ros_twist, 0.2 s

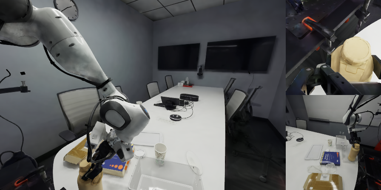R 296 -147 227, -46 54 -71, 76 65 0, 68. Camera 105 -544 649, 81 52 -26, 54 -84 -1

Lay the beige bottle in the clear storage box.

twist: {linear: {x: 0.003, y: 0.000, z: 0.112}, angular: {x: 0.00, y: 0.00, z: 0.00}}
gripper: {position: 0.029}
